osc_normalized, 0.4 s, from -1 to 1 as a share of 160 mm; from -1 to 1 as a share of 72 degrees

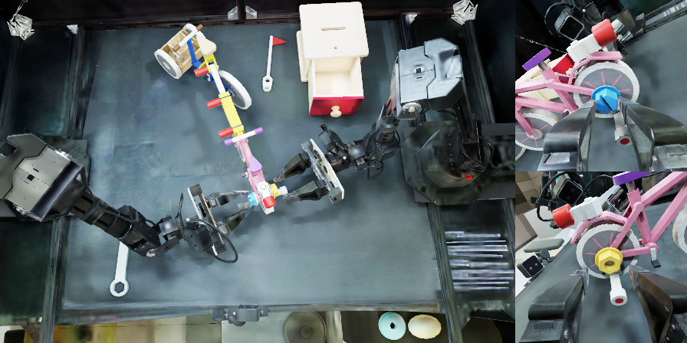R -61 -83 71, -36 93 0, 89 34 -30, 44. L -87 -5 73, 36 -93 -2, -82 -31 -48, 23. Camera -290 -27 914, 30 0 -95, -3 -100 -1

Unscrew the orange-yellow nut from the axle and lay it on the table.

[-0.001, 0.014, 0.000, 0.000, 0.000, 0.000, -0.48, 0.000, 0.000, 0.000, 0.000, 0.000, 0.000, 1.00]
